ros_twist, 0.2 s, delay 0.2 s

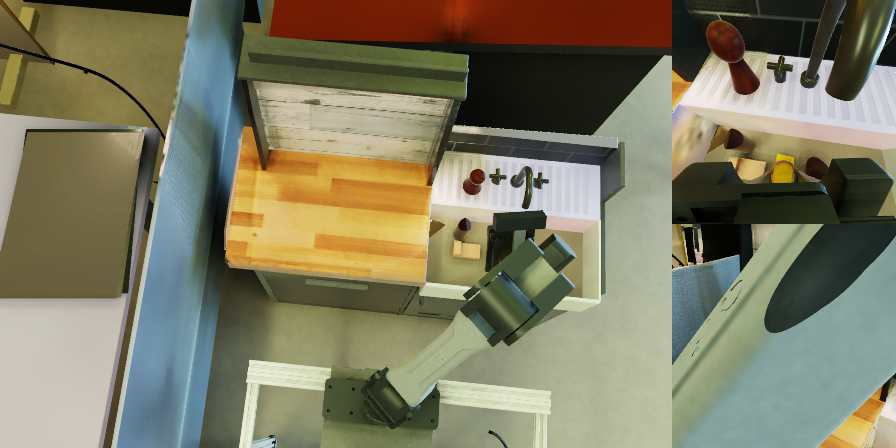R 327 -224 50, 70 11 -71, 16 -99 0, 36. Camera -35 76 1418, 27 3 -96, 10 -100 0

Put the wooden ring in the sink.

twist: {linear: {x: -0.006, y: 0.007, z: 0.023}, angular: {x: 0.01, y: 0.01, z: 0.00}}
gripper: {position: 0.053}
